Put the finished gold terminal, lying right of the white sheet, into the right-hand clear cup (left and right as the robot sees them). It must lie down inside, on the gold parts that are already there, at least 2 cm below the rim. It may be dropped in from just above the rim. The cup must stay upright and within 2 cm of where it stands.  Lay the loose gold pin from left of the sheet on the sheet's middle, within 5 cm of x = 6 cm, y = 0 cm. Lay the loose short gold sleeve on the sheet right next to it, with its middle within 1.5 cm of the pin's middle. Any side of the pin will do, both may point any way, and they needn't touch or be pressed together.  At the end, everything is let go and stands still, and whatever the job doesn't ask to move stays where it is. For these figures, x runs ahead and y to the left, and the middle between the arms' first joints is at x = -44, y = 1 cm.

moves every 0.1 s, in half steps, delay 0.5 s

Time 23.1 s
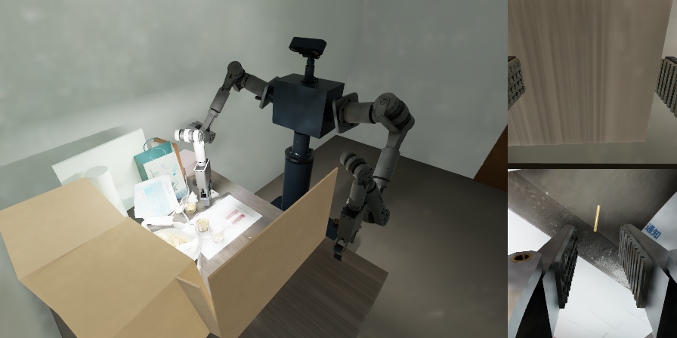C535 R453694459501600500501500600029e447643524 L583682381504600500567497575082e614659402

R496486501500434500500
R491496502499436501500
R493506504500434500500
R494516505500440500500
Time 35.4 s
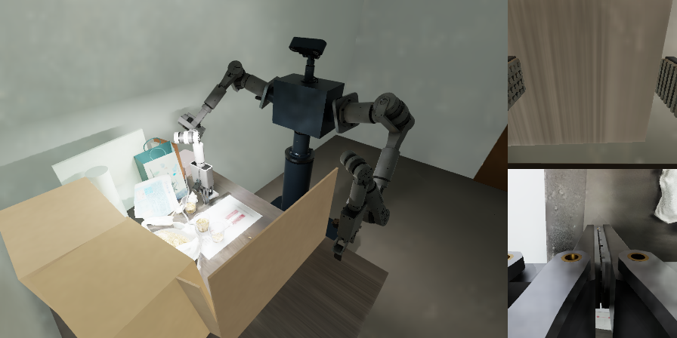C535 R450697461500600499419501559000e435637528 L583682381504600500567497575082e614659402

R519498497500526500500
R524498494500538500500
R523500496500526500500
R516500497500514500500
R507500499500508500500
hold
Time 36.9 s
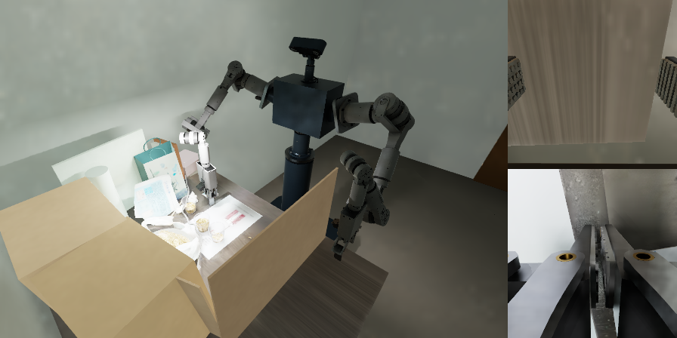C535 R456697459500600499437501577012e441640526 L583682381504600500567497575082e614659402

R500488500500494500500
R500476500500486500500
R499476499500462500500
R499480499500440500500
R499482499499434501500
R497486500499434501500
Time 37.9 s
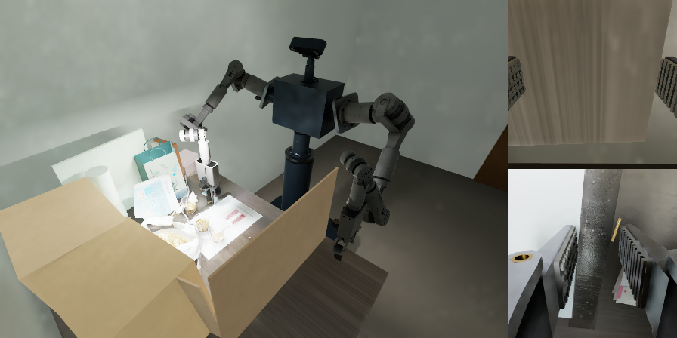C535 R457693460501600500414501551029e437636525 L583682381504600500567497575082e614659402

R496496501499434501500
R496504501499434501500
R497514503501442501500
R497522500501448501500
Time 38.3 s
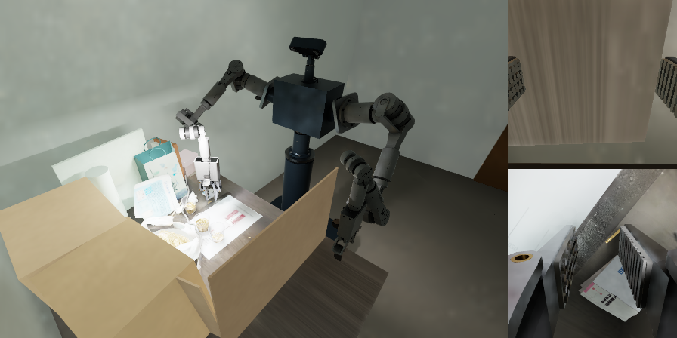C535 R458690460501600500400501501029e433630525 L583682381504600500567497575082e614659402

R499522501500472500500
R499520501
R500512500
hold
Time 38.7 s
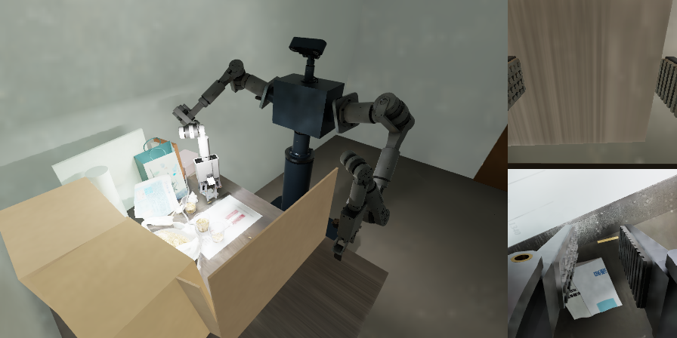C535 R457690460501600500413501451029e430627525 L583682381504600500567497575082e614659402

hold
hold
R499486501
R499470501
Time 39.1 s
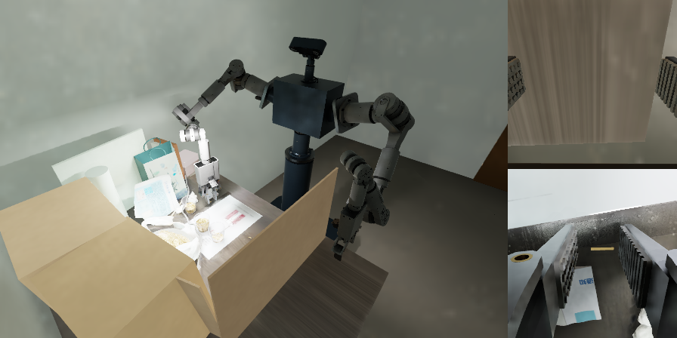C535 R457694460500600500423500437029e429626526 L583682381504600500567497575082e614659402

R493484501
R487502501
R491514502
R499520501
R501512501
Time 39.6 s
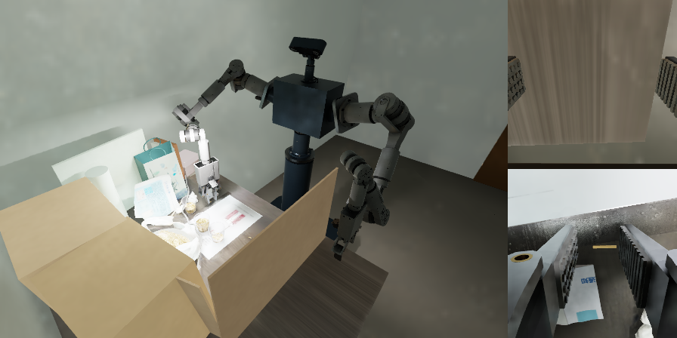C535 R457693461501600501423501437029e429626526 L583682381504600500567497575082e614659402

hold
hold
hold
R500502500
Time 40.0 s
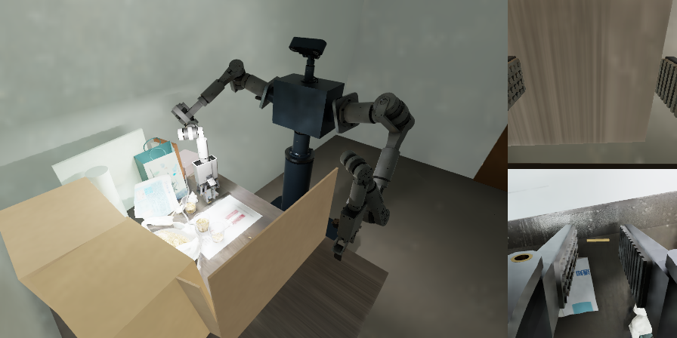C535 R455692460501600500422500437029e428625526 L583682381504600500567497575082e614659402

R499504501
R499504501
R500504500
R500506500
R500504500
R500504500
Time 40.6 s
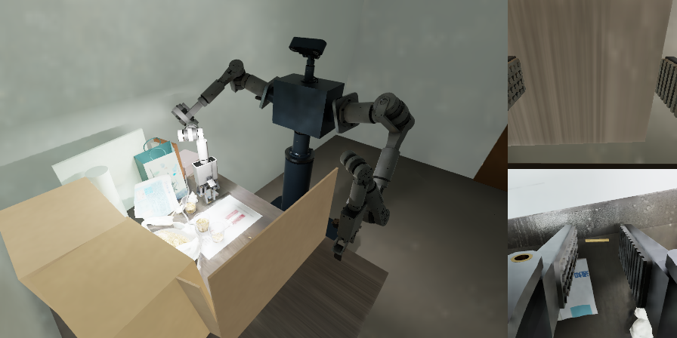C535 R455694460500600500422500437029e428626527 L583682381504600500567497575082e614659402

R500504500
R499506501
R499506501
R500504500
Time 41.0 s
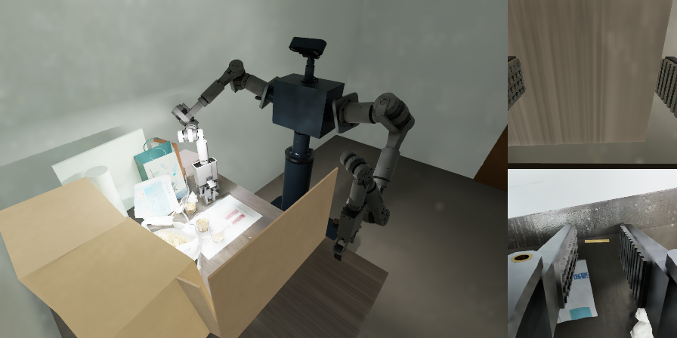C535 R455694461500600500422500437029e428627527 L583682381504600500567497575082e614659402

R500504500
R500504500
R500504500
hold
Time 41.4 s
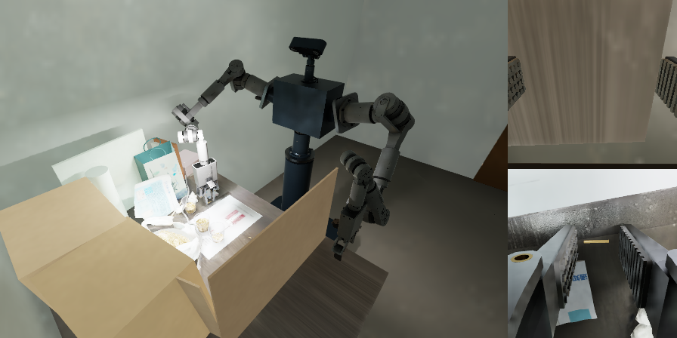C535 R455695461500600500422500437029e428627527 L583682381504600500567497575082e614659402

R500504500
R500506500
hold
R500504500
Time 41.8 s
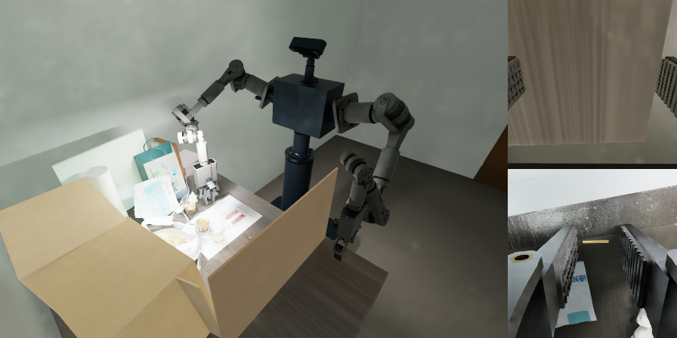C535 R454696461500600500422500437029e428627528 L583682381504600500567497575082e614659402

R500504500
hold
R500504500
R500506500
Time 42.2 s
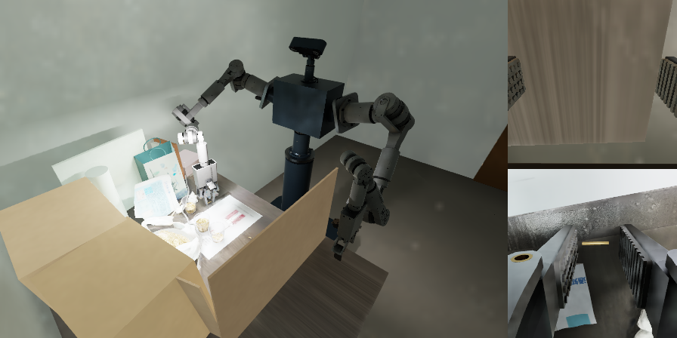C535 R454697461500600500422500437029e428628528 L583682381504600500567497575082e614659402

R500500500
R500500500
R500500500
R500498500
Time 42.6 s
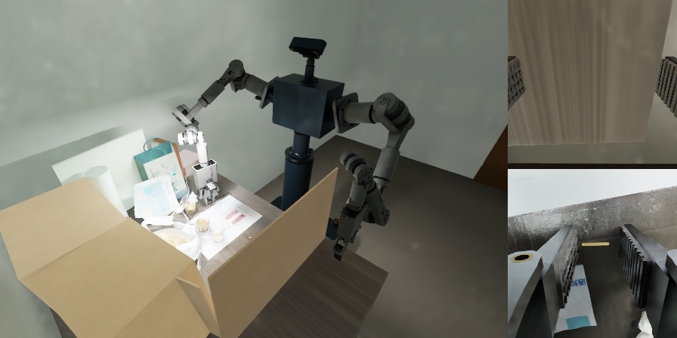C535 R454697461500600500422500437029e428628528 L583682381504600500567497575082e614659402

R500498503
hold
R500502500
hold
R500502500500500500495
R500502500500500500495
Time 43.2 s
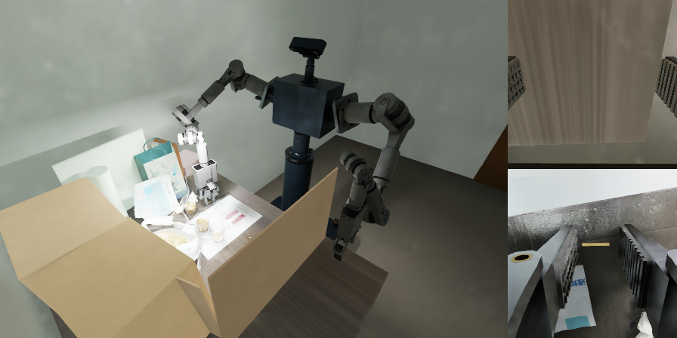C535 R454697461500600500423500437029e428628528 L583682381504600500567497575082e614659402

R500502500500500500495
R500500500500500500495
R499500499500500500495
R499502499500500500495
R500502500500500500495
R500500500500500500495
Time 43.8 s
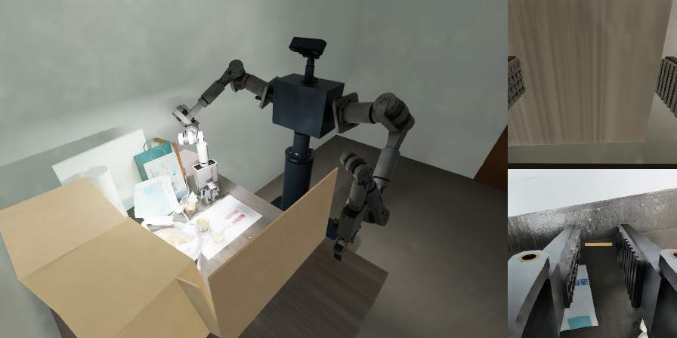C535 R455697461501600500423500436025e428628528 L583682381504600500567497575082e614659402

R499500499500500500495
R499502499500500500495
R500502500500500500495
R500500500500500500495
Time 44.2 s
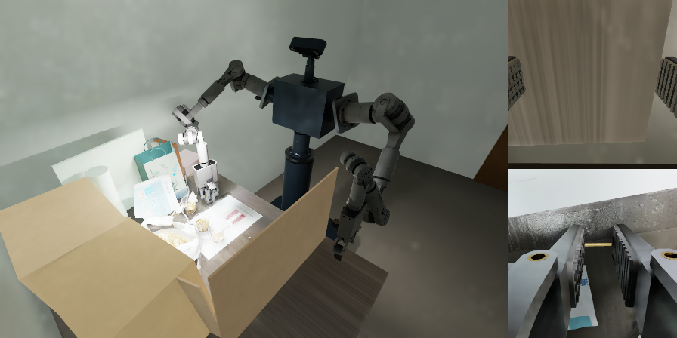C535 R455697461501600500423500437019e428628528 L583682381504600500567497575082e614659402

R500500500500500500495
R500502500500500500495
R500502500500500500495
R500500500500500500495
